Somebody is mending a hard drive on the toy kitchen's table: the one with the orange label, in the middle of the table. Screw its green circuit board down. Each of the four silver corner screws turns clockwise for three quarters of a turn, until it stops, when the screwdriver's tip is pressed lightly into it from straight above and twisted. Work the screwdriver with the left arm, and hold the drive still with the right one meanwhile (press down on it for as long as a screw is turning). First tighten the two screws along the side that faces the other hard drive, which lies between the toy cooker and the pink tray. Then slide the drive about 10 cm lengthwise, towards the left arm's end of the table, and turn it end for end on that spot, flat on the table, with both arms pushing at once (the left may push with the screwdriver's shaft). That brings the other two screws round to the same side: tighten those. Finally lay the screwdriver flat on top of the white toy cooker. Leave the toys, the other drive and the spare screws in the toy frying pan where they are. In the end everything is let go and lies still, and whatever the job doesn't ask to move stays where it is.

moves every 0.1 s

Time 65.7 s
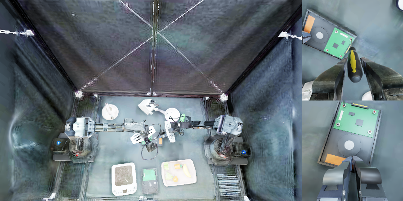C563 R521808334446583488478500598000 L491780322500600494410497457021

R507509499 L500504499498563501490
R506509499 L499504499499563502490
R506508499 L499504500499563502490
R506508499 L499504501499563502490
R506508499 L499504500500559501490
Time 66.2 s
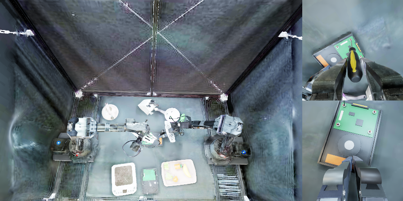C563 R521808334446583488478500598000 L491780323493600496416496554021

R506509499 L499504501500555501490
R506509499 L499502500500541502490
R506508499 L501499501500529502490
R506509498 L501497500500520501490
R506509498 L500496500500517501490
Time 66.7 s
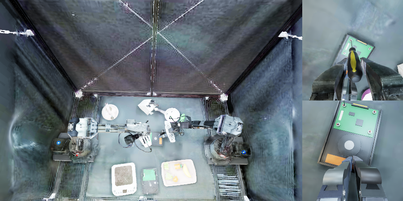C563 R521808334446583488478500598000 L491780324490599500457496590021

R506508499 L501493501500512500490
R506509499 L501490501500509500490
R506508498 L502488506500504500490
R506508498 L503485510
R506508499 L504487509
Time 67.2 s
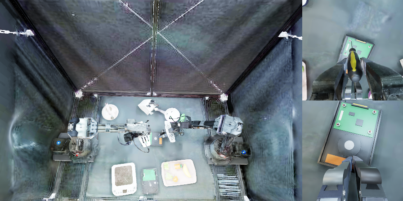C563 R521808334446583488478500598000 L491777324488599501466495594020

R506508498 L503492509
R506509498 L503495506
R506509498 L503495504
R506509498 L503495503
R506509499 L503495504
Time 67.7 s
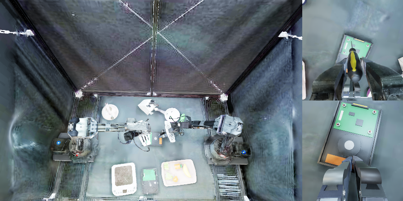C563 R521808334446583488478500598000 L491776326488599501466495594020

R506509498 L502496503
R506509498 L502497502
R506509498 L501498501
R506509499
R507509499
R506508499
R506509499
R506509499 L500499500502477500490
